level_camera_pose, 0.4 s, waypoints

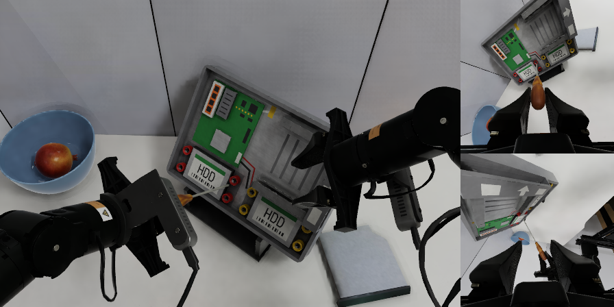R 94 495 325, -57 80 20, -5 21 -98, 52. L -106 526 308, 41 69 59, 46 40 -79, 24. Camera 774, -2 79 61, 100 2 0
R523624331443580520495521402052 L474631327541569559546540421024

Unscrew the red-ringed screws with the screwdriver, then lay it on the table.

R523624331443580519495520402052 L473631327539564567463577448000
